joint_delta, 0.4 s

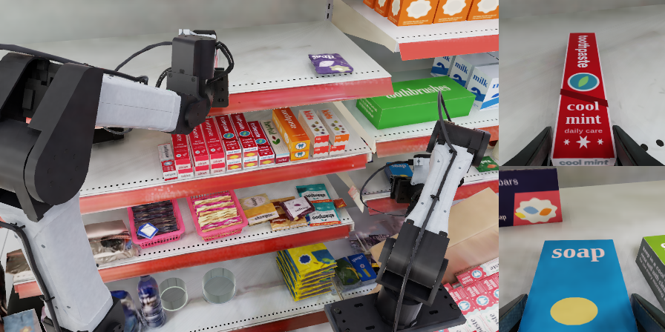R joints -45 169 78 72 -33 -8, 447 -545 -146, 95 -18 -27, -20 -98 -3, 66. L joints -35 92 59 17 -21 -6, 435 -4 229, 94 -23 -27, -24 -97 0, 40. Camera -304 86 605, 76 -19 -63, -24 -97 0

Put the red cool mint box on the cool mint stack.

R491483476504497486506 L459439469472438490482
